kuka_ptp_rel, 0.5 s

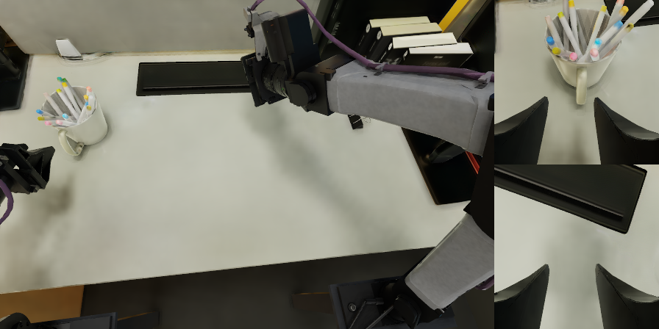R joints 27 108 73 -6 12 1, 458 -113 108, 75 16 -64, 30 -95 11, 47. L joints 17 70 11 46 27 7, 328 335 119, 97 -18 -19, -18 -98 -3, 46. Camera 46 5 580, 43 -11 -90, -11 -99 7

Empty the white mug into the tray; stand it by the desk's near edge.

R: PTP_REL {A1 -0.44, A2 2.72, A3 1.68, A4 1.11, A5 -0.50, A6 -0.67}
R: GRIP(46.6)
L: PTP_REL {A1 0.39, A2 5.16, A3 -2.50, A4 9.85, A5 0.49, A6 -1.10}
L: GRIP(45.0)
